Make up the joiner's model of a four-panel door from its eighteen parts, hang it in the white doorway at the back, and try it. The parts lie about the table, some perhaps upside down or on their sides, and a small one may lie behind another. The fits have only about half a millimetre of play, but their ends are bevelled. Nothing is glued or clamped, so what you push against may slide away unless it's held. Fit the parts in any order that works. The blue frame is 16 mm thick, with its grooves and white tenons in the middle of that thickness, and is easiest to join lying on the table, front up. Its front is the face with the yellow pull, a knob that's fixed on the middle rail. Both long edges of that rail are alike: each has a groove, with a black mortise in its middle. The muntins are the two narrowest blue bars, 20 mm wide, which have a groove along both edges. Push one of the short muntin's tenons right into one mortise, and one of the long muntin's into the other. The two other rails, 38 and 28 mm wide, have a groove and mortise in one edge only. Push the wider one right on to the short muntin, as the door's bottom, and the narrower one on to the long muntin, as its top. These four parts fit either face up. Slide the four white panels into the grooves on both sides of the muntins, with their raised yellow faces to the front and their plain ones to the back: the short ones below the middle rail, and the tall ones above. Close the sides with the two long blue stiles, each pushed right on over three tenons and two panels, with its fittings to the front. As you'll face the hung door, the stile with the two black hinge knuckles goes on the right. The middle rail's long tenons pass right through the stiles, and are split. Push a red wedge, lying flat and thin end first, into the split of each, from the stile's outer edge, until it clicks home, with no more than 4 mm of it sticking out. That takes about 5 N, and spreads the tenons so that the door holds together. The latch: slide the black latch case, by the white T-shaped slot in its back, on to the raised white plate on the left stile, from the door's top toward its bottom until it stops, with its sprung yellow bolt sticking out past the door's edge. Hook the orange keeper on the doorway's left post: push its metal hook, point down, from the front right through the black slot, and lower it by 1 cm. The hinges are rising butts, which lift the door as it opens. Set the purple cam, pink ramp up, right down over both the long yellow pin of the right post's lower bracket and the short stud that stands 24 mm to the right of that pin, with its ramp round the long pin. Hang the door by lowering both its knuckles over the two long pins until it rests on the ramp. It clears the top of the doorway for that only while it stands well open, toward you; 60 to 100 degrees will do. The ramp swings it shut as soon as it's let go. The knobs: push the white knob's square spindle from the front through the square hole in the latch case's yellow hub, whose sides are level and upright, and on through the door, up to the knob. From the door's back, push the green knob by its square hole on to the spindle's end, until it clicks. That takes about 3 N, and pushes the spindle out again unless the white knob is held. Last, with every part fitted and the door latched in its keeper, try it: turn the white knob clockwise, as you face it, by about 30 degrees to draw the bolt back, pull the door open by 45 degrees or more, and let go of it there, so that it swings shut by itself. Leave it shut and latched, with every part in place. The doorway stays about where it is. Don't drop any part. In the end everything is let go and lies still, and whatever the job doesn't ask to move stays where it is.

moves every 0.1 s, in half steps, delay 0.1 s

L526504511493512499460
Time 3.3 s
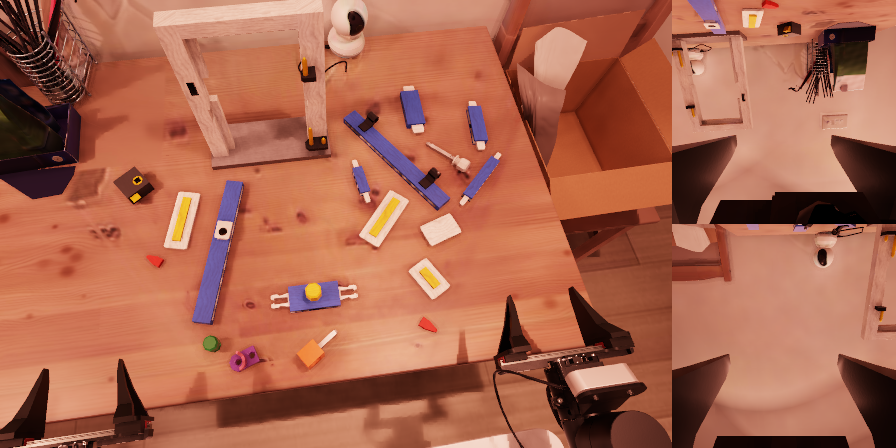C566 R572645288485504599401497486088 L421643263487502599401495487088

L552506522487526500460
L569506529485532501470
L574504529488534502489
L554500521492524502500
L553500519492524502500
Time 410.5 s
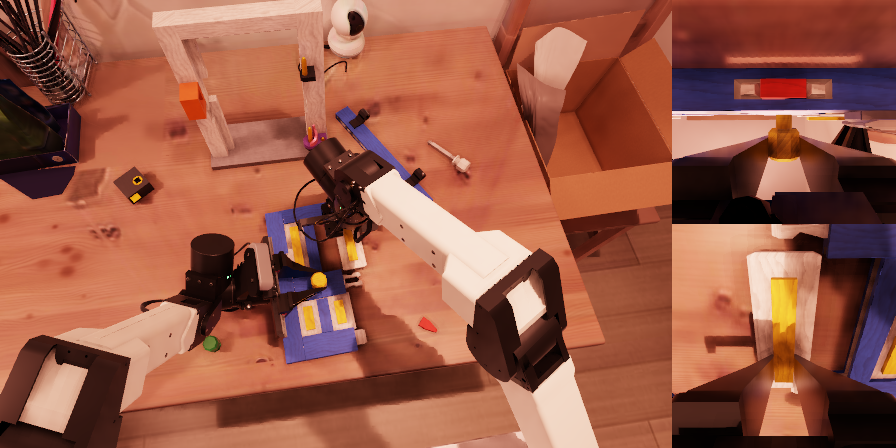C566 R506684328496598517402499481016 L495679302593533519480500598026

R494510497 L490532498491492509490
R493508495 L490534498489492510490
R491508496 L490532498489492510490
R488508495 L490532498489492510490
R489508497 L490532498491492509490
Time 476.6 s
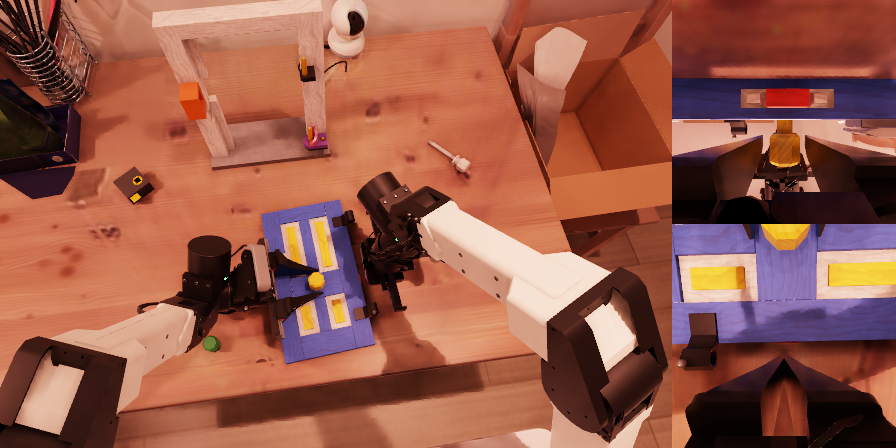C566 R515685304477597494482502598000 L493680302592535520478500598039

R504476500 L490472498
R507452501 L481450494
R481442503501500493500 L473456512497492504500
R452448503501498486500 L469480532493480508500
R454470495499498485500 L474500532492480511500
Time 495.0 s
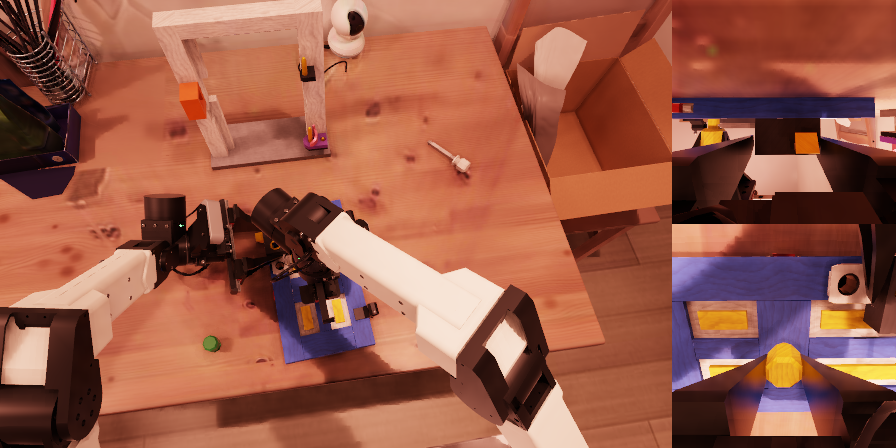C566 R493681300500600501480499598026 L475679320592534521478500598056

R503512496 L507502483
R503512496 L507502483
R504512498 L505500484
R504512498 L505502484
R504512498 L505502484
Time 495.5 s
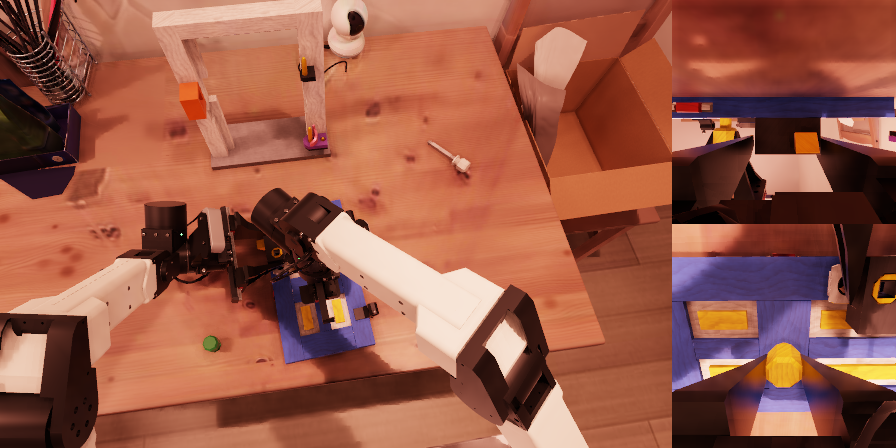C566 R493681300500600501480499598026 L476679316592534520478500598056

R503512496 L505502484
R503512496 L505502484
R504512498 L506502486
R504512498 L507502487499500498500
R504512498 L507500487499502498500
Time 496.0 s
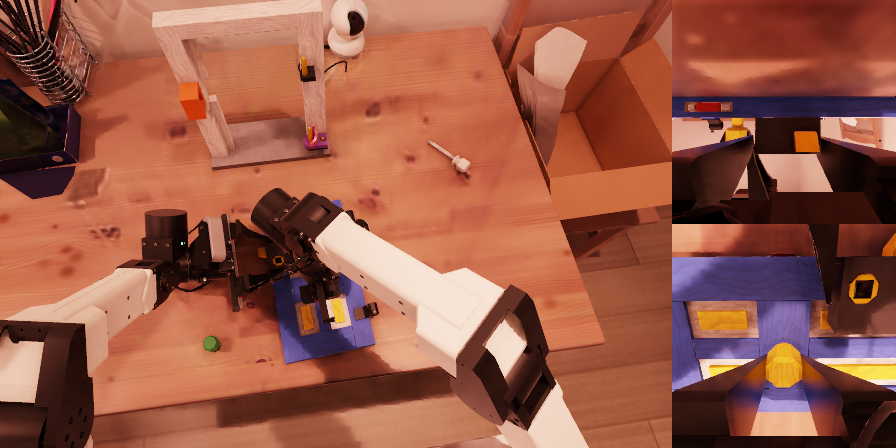C566 R493681300500600501480499598026 L477679313592534520478500598056

R503512496 L507500487496502497500
R503512496 L509498486496504497500
R503512496 L509498486496504497500
R504512498 L508498489496504497500
R504512498 L508498489495504496500
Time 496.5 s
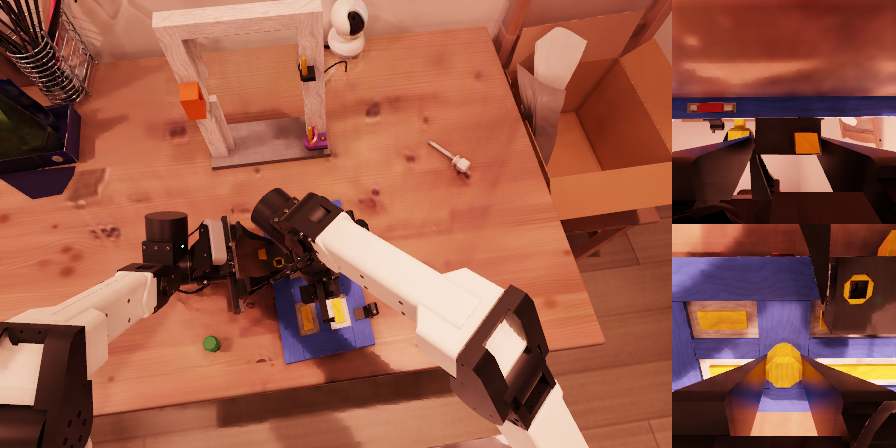C566 R493681300500600501480499598026 L477679312592534521478500598056

R504512498 L510498488495504496500
R503512496 L508498489495504496500
R503512496 L508498489495504496500
R504512498 L508498489495504496500
R504512498 L508498489496504497500
R504512498 L508498489498504496500
R504512498 L506498490
R504512498 L505498493
R502512499 L505498493
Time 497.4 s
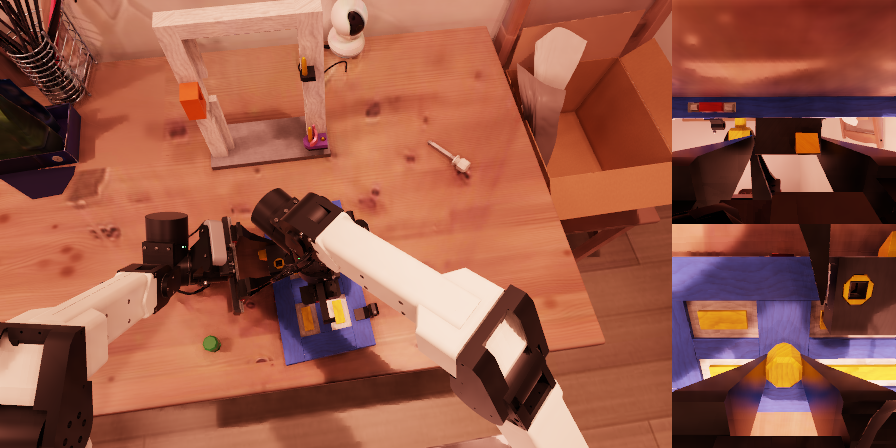C566 R493681299500600500479500598026 L477679312592534520478500598056

R502512499 L505498493
R503512501 L495484503499500498500
R503512501 L481470512500498500500
R502512499 L464448510499494503500
R503512501 L451432510505490504500
R503512501 L447440512505488506500
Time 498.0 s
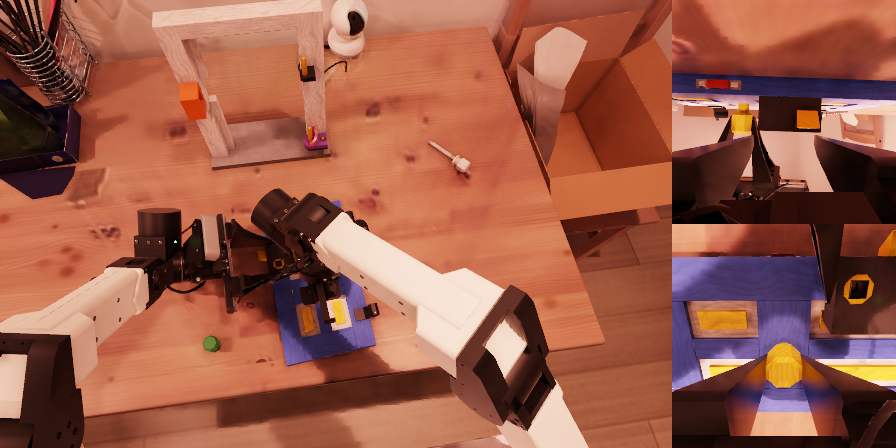C566 R493681299500600500479500598026 L475673310593533519479505598056

R501506502 L431464518503478514500
R499502503502502499490 L417474519500470518500
R499498503 L411478520501464520500
R499484503 L407480517500462521500
R500470504 L405480514498462522500
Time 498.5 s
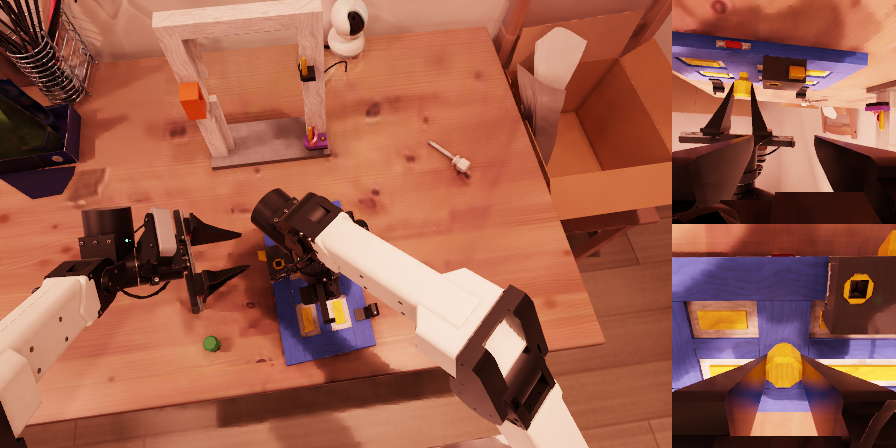C566 R493681299500600499479501598026 L462661309589535530466507594056

R501462502 L410484514498462522500
R499450507504498512490 L411486506497462520500
R496440514507496521490 L408484501497460520500
R489434517508494528490 L411486502497462520500
R481432524511494533490 L411486499497462520500
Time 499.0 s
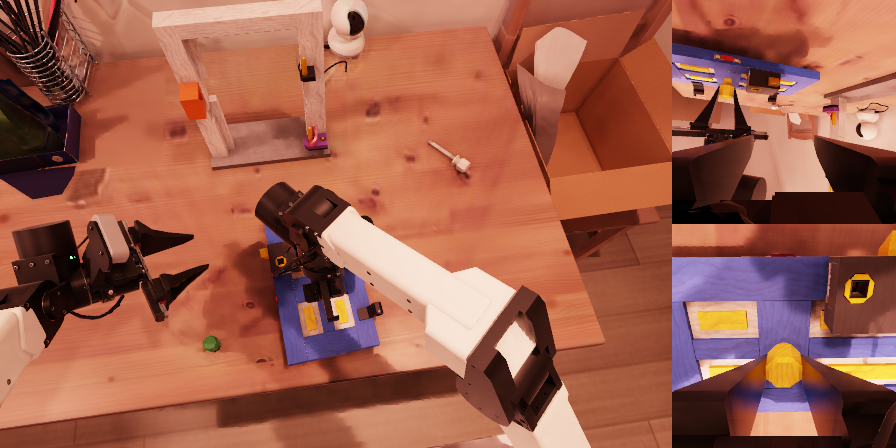C566 R494676300497600498479501598026 L447655306577543546445508583056

R481438524511492537490 L408488492496458518500
R478444518510492536490 L413488494496462518500
R477440521511492537490 L413488489496462518500
R473434526513490543490 L408490480496458518500
R474436523513490538490 L417490485496462518500
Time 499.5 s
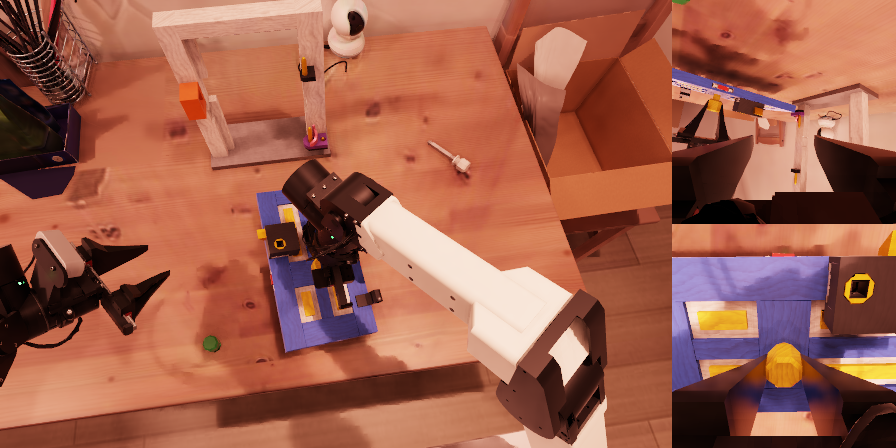C566 R494669304477597501478494597026 L433651300563549560428510569056

R467440528517490541490 L418490482496460518500
R464444530518488543490 L411492472496458518500
R466446529516488539490 L418492478498462517500
R465440532521486541490 L421494474495460516500
R463434533526484545490 L416494465495456516500
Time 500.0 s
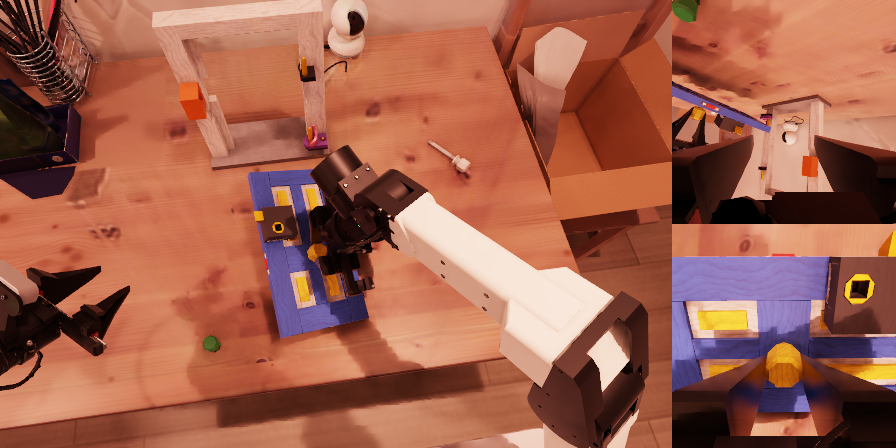C566 R492666308458591506477484596026 L421648292546554570414509550056

R463436529523486540490 L424496472495462516500
R466430529527484542490 L427494468495462516500
R467424528530482545490 L420496456495456516500
R470426525528482540490 L428496466497462515500
R471418527532482540490 L430498462495460516500
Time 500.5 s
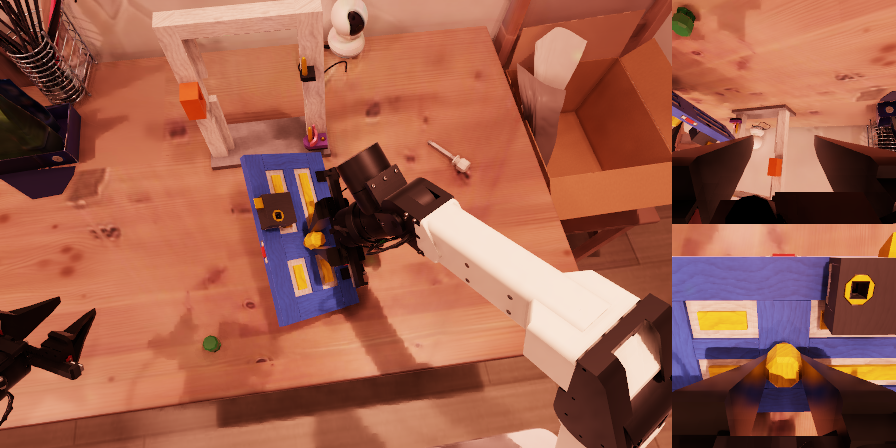C566 R491663313442580512476469592026 L411647282528559576404508528056

R474414523534480543490 L424498450495454516500
R474418518529482539490 L432496461495460516500
R476412519535480540490 L435498458495460516500
R481404515541476544490 L431498446495456516500
R483398516548474547490 L432500443495454516500
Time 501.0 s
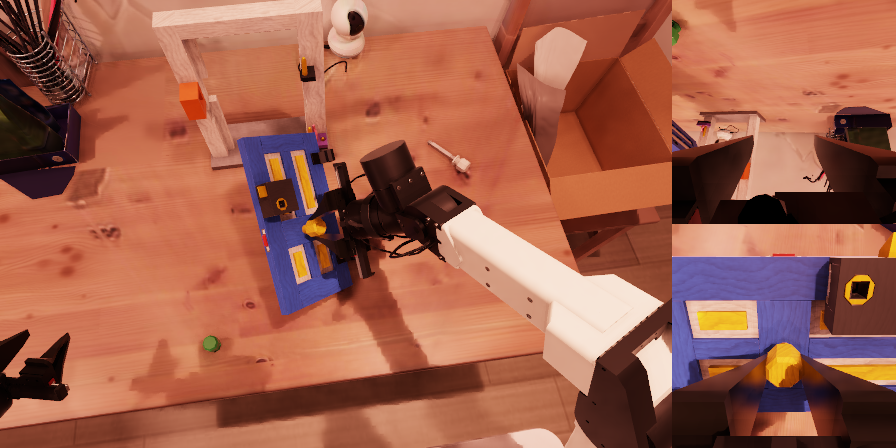C566 R491659317428568517477454586026 L403647272508562578400507505056

R482394518550474548490 L438500451496458514500
R476398524554472546490 L448496471498470513500
R472402528555470544490 L459492486499482514500
R473406530558470542490 L465490494499486514500
R477414526557472540490 L466490495499488514500
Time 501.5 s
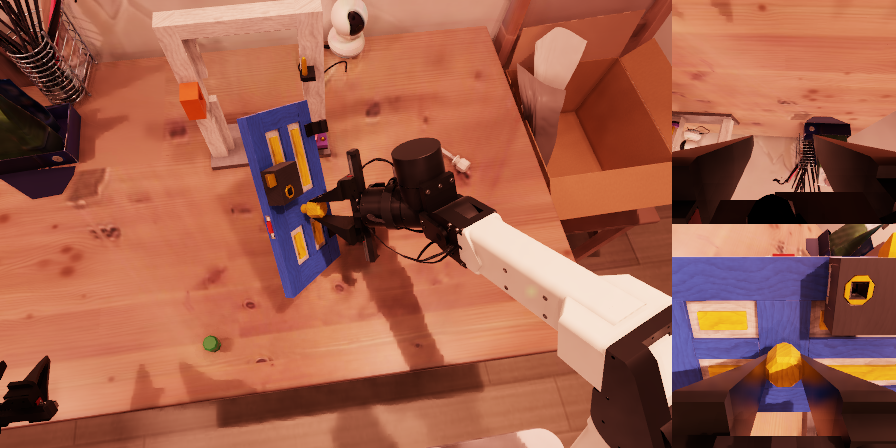C566 R491652323413545521481431569026 L399649265496563577401507489056

R483418520558472537490 L466492495499488514500
R487418514560472536490 L464490496499488516500
R492420506562470533490 L471490497500490513500
R495422503563472530490 L481492499500494509500
R501426497563472530490 L491496500
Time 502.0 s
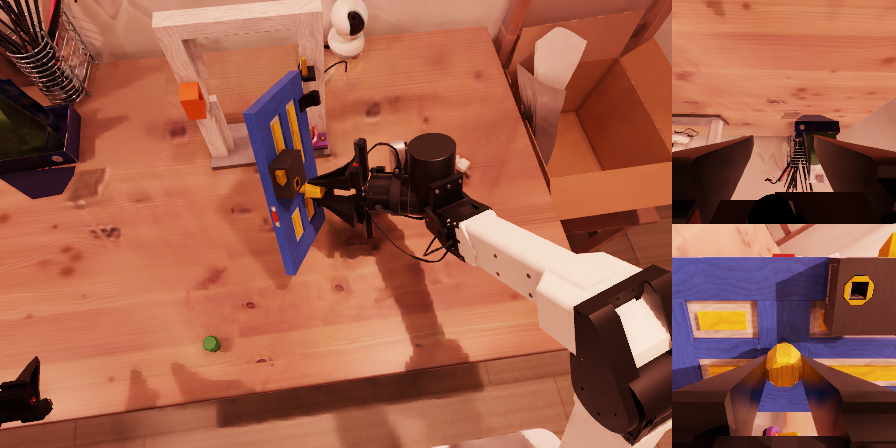C566 R490648329405523520488412546026 L395648264489564576401502485056

R505430493564472527490 L496498500
R507436496565474525490
R506442503564476523490
R497446524550482517490
R488446538536488513490
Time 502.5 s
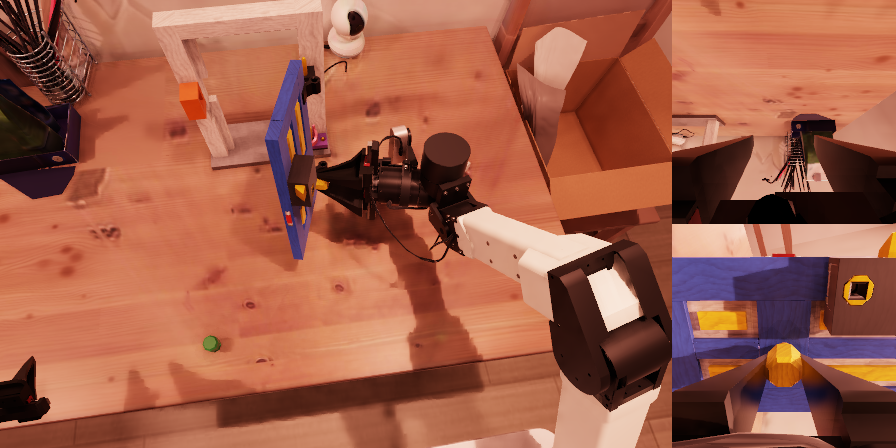C566 R492647332401506511496402518026 L394647264488564576401500484056

R488448524528492510490
R490456519523492508490
R489456522522492507490
R492454520522494507490
R493454517522494507490
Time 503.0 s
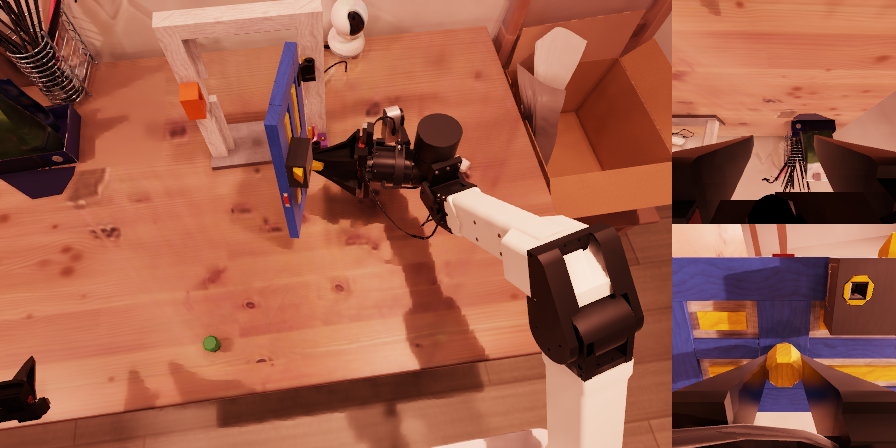C566 R490647340401504509497401513026 L394647264488563576401500484056

R491454514523494508490
R492454511523494508490
R494452505523494508490
R494450510522496507490
R491450514522498507490
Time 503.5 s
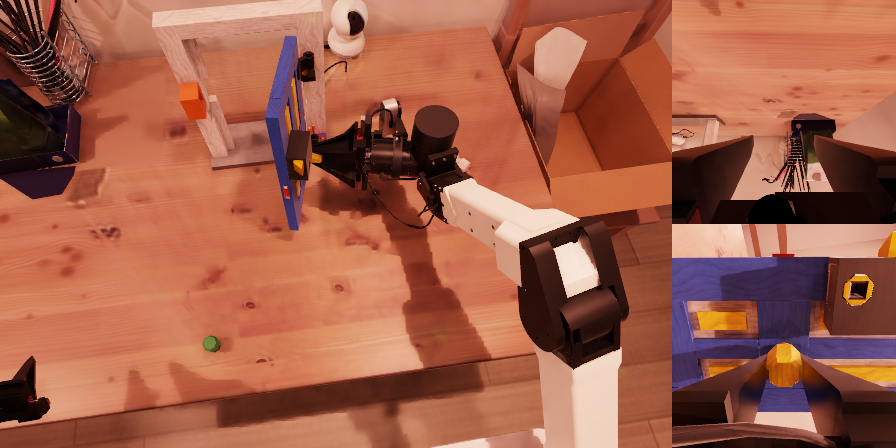C566 R490647344400504508497401512026 L394647264488563576401500484056

R491450516520498508490
R491452518517500507490
R494452514517502507490
R497458506514502506490
R496460497516496505490
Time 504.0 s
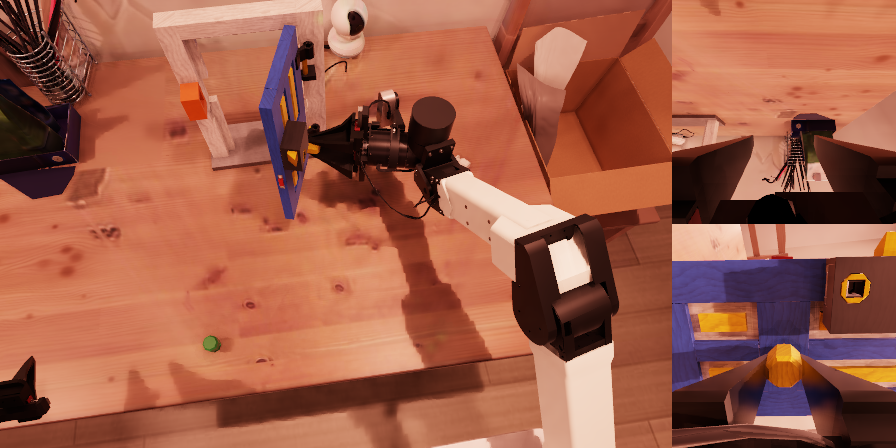C566 R489646348400503509498401510026 L394647264488563576401500484056

R497458495517496507490
R497458495517496507490
R497458495517496507490
R497464495516496505490
R497470495514496504490
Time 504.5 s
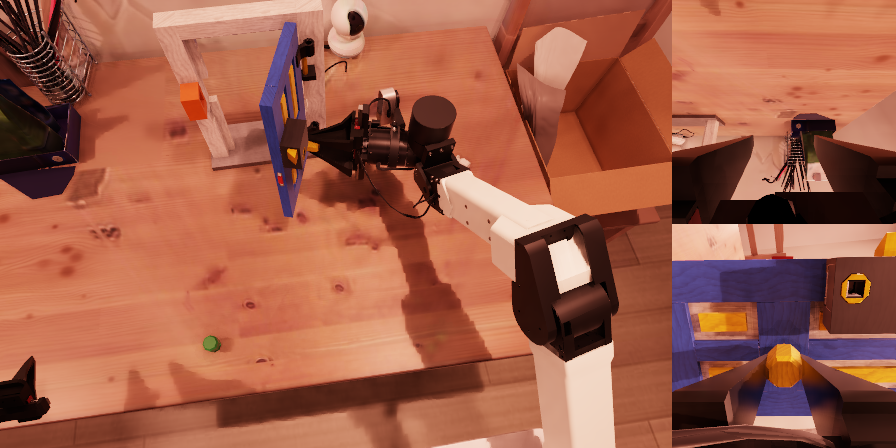C566 R488645348400502509499400508026 L394647264488563576401500484056

R497478495508496503490
R498484496
R499490498
R500496500
hold
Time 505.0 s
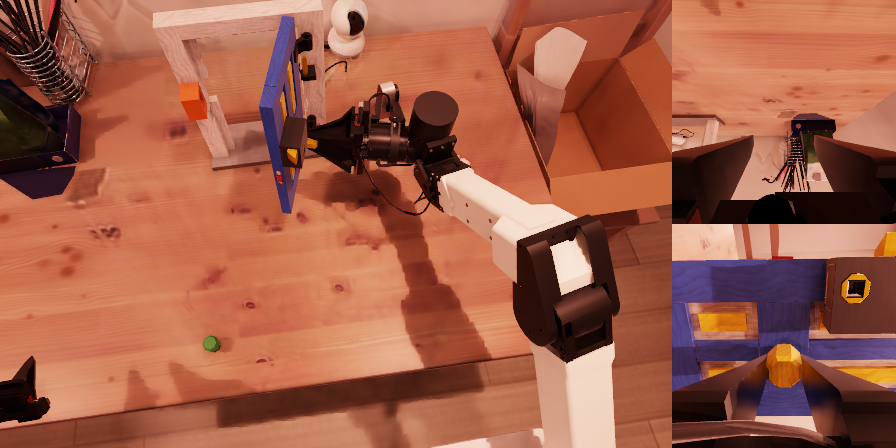C566 R488642347400500507500400504026 L394647264488563576401500484056

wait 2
R498500505
R497502511
R496506514499498498490
R494518514
R496524509494498497490
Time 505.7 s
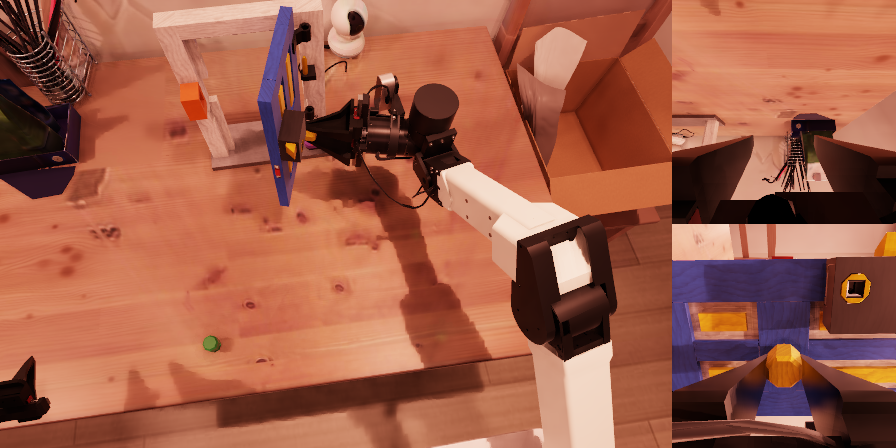C566 R487639349400499506501400501026 L394647264488563576401500484056

R498520505
R501516502
R501514502
R501514502
R501514502
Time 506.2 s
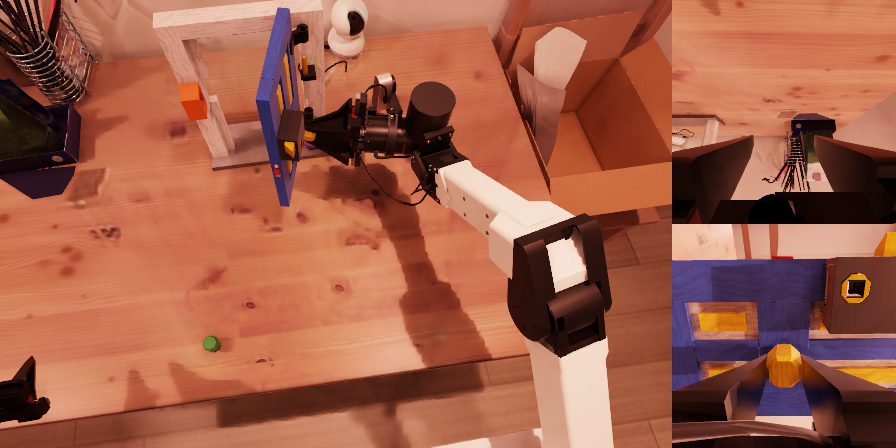C566 R487640350400500505500400502026 L394647264488563576401500484056

R501512502
R501508502
hold
hold
hold
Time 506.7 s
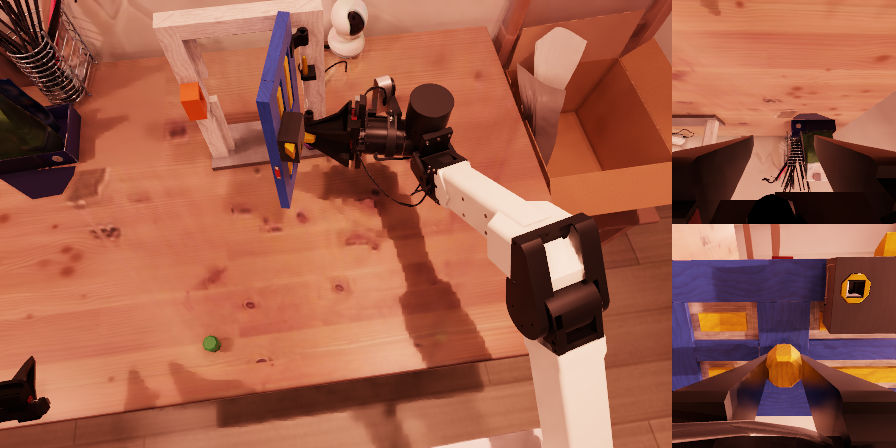C566 R487642350400501505500400504026 L394647264488563576401500484056

hold
R500504500
R500508500501498502490
R500510500
R499510498
R500506500
R500508500
R500510500
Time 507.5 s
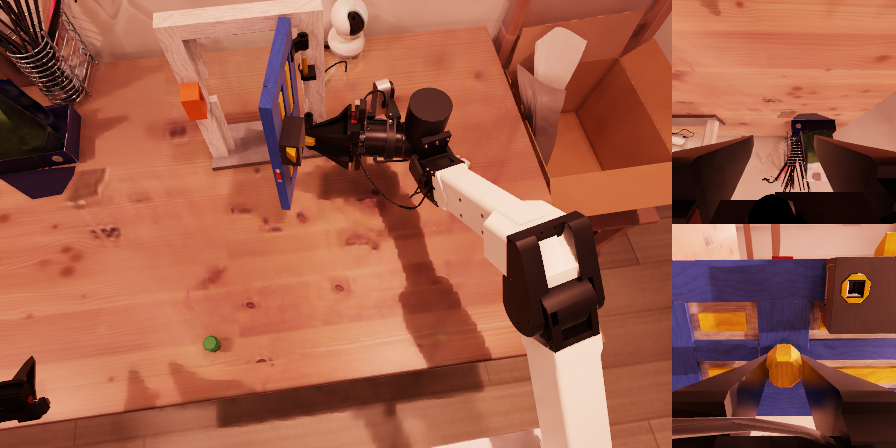C566 R487644350400500505500400502026 L394647264488563576401500484056

R500510500
R500510500
R500510500
R501510497
R501512497
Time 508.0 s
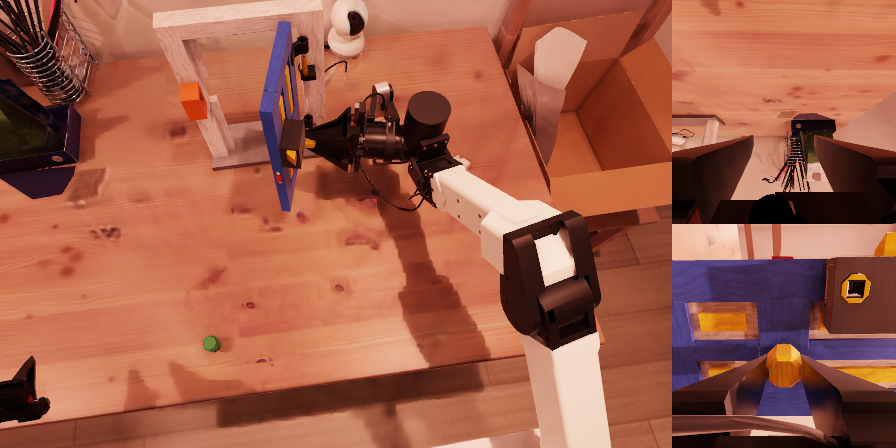C566 R487646350400500504500400502026 L394647264488563576401500484056

R500512500
R500514500
R499516498
R499516498500502500490
R500518500
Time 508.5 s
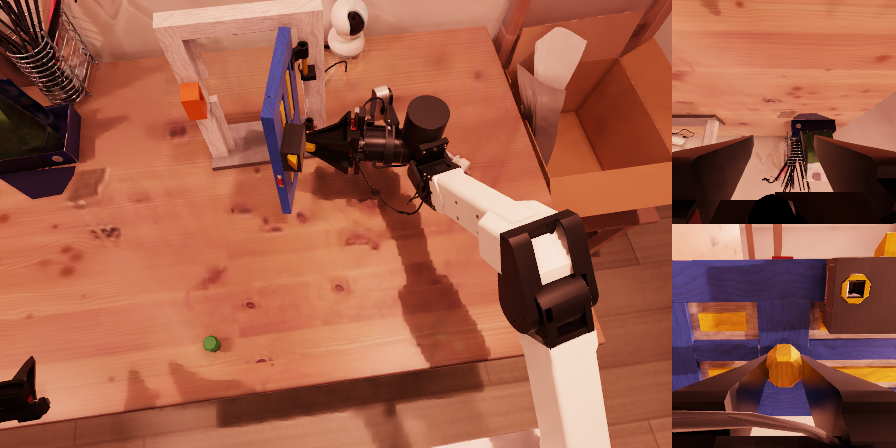C566 R487648349400500504501400502026 L394647264488563576401500484056

R500520500
R498520501
R498522501
R498518501
R498512501
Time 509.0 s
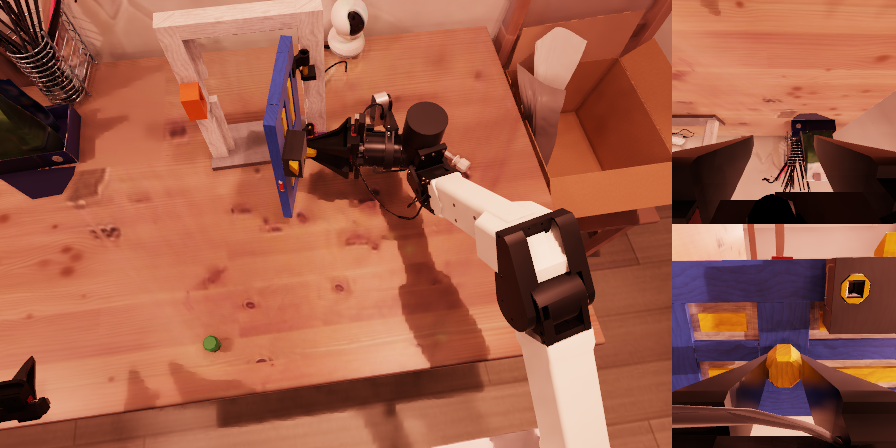C566 R487651349400500504500400502026 L394647264488563576401500484056

R498508501
R498506501
R498504501
R498504501
R498504501
R498504501
hold
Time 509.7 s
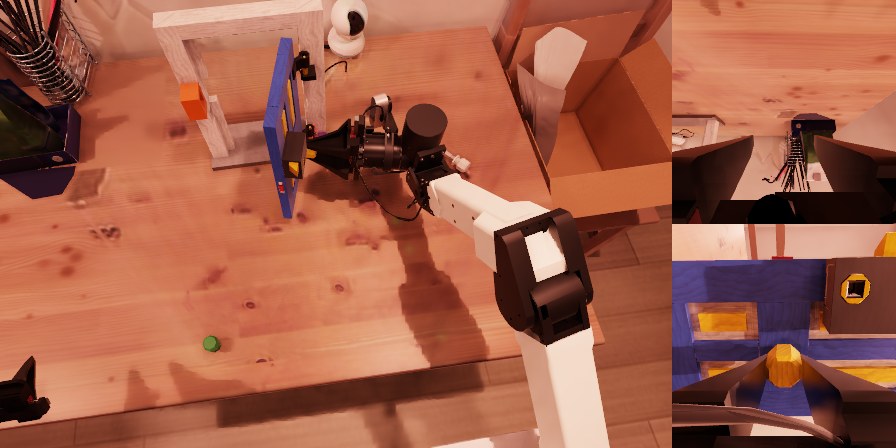C566 R487652349400500504500400502026 L394647264488563576401500484056

hold
hold
R500502500500500500515
R500502500500500500515
R500502500500500500513
R503508501
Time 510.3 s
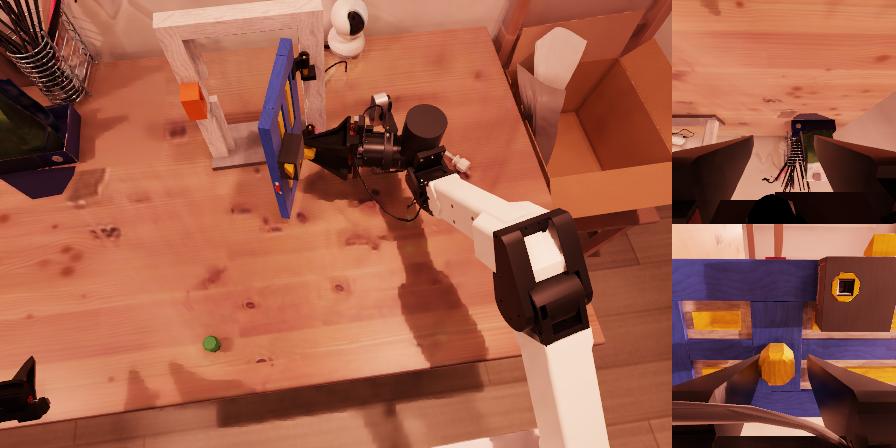C566 R487651349400499505501400499038 L394647264488563576401500484056

R503510501
R503510501
R502506499
R500506500
R500504500
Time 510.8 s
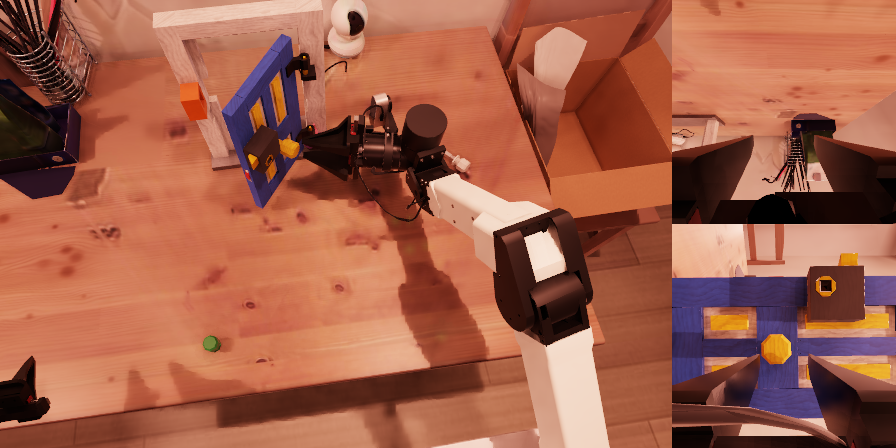C566 R487652349400499505501400501039 L394647264488563576401500484056

R517502498
R533500498
R538496496
R537492497
R529494494
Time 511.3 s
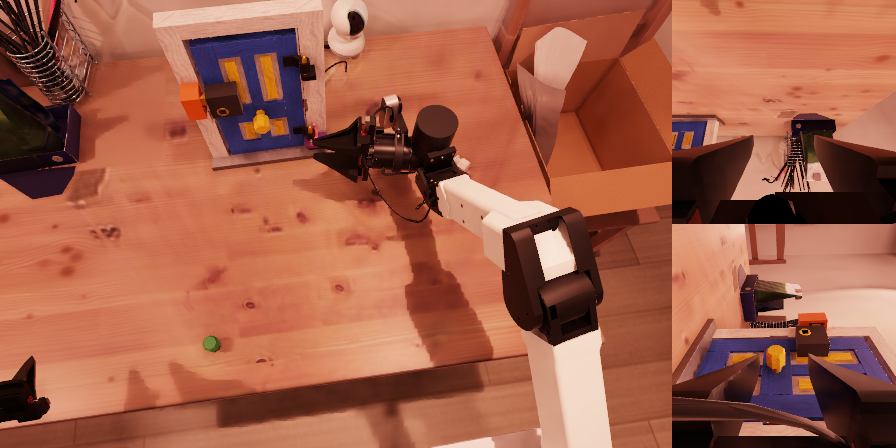C566 R492652350400500506500400502039 L394647264488563576401500484056

R514496493
R510496493
R513496495
R516496496
R516496496
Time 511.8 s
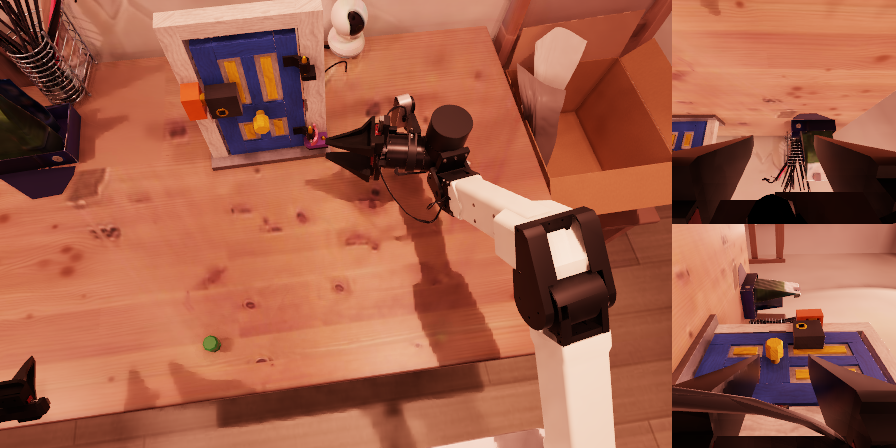C566 R497652349400499506501400502039 L394647264488563576401500484056

R515496494
R511496494
R506496495
R502498495
R500498496
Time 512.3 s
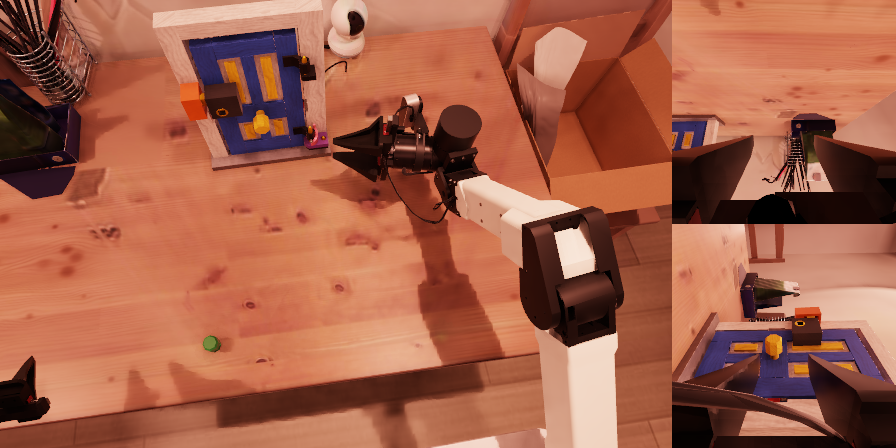C566 R499651349400499506501400502039 L394647264488563576401500484056

hold
hold
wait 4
R520504508510506497500
R538510516522512495500
R550516526532516492500
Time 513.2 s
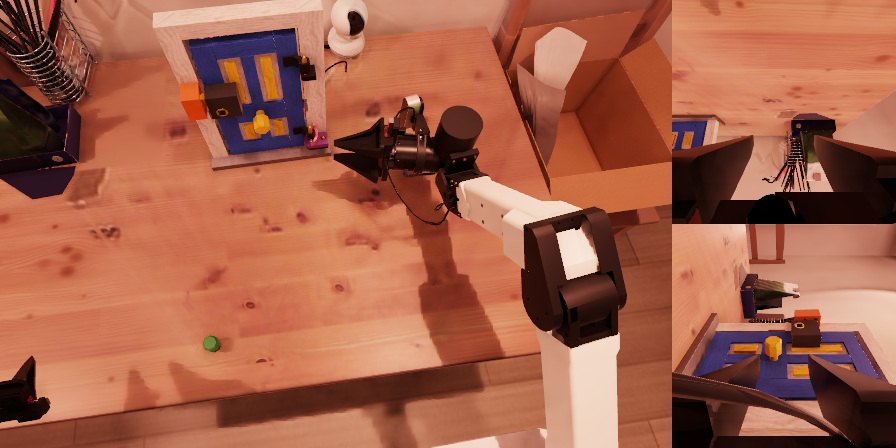C566 R501651348400500506500400498039 L394647264488563576401500484056

R555520532537520492500
R553520531538520491500
R550520530539520488500
R550518526540520486500
R552520527538520487500
